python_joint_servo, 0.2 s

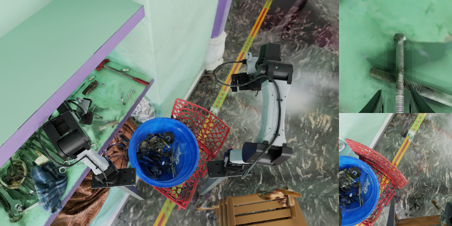R joints -14 76 98 -84 -7 -11, 269 -326 306, 48 0 -88, -2 -100 -2, 98. L joints 34 98 46 -7 24 43, 347 430 26, 62 -8 -78, -24 -97 -10, 27. Camera -194 15 946, 49 -3 -87, -8 -100 -1
right.servo_j([-0.240, 1.323, 1.716, -1.473, -0.114, -0.183])
right.gripper.move(0.098)
left.servo_j([0.592, 1.703, 0.804, -0.128, 0.421, 0.751])
left.gripper.move(0.027)

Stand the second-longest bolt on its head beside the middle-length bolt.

left.servo_j([0.592, 1.704, 0.804, -0.128, 0.419, 0.751])
left.gripper.move(0.024)
